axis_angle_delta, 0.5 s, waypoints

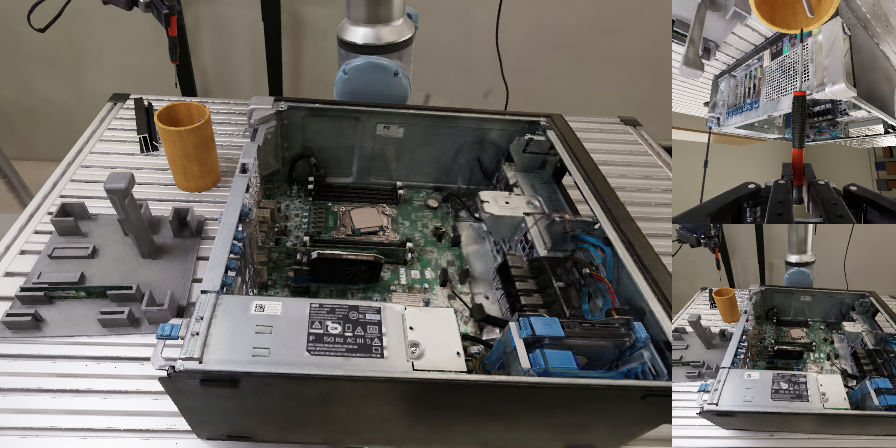R 218 -308 283, 68 64 -36, -68 73 2, 12. Camera 762 -125 470, -69 6 -72, 3 100 5

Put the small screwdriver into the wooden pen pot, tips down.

position: -1.1 -1.3 -1.3; rotation: 0.17 -0.97 0.19 2.6; gripper: 0.0
